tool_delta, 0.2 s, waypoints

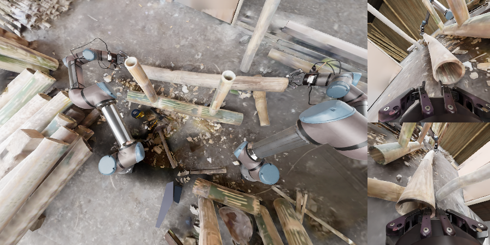R 688 781 520, -63 63 46, 3 -57 82, 14. L -479 909 793, 92 39 7, -20 61 -77, 40. Camera 969, -2 97 25, 100 2 0

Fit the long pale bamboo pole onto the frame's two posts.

R499500498499500500486 L522509537501499500499
